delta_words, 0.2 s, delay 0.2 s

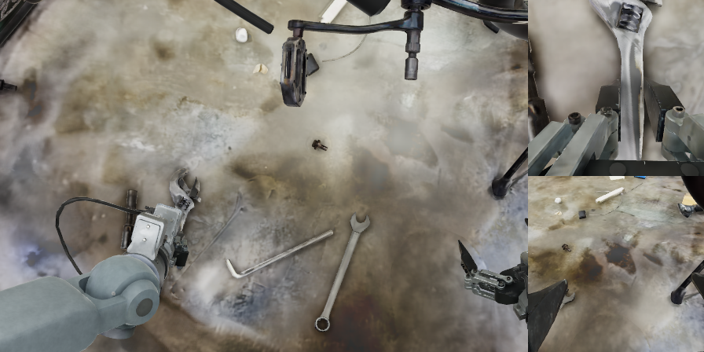R 324 1090 161, -24 57 78, 95 0 30, 101. L -153 1319 190, 12 91 40, 95 0 -30, 19. Camera 1332, 0 98 21, 100 0 0

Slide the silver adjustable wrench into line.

L right 6 up 17 away 4 ccw 4 close 19
